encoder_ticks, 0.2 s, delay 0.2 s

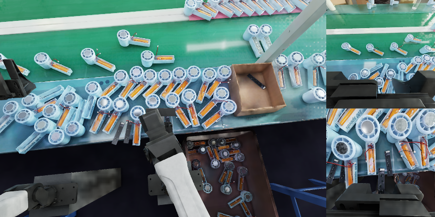R joints 18 52 29 -50 8 22, 136 -193 41, 33 -4 -94, -9 -100 1, 16. L joints 0 74 70 -42 1 1, 333 226 213, 70 -1 -71, -3 -100 -1, 74. Camera 71 -192 671, 32 -3 -95, -10 -100 0
2252,2641,2380,1484,2136,2293,16,2044,2886,2850,1569,2054,2060,74

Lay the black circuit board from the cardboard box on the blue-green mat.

2249,2645,2386,1486,2133,2287,11,2044,2886,2850,1569,2054,2060,74
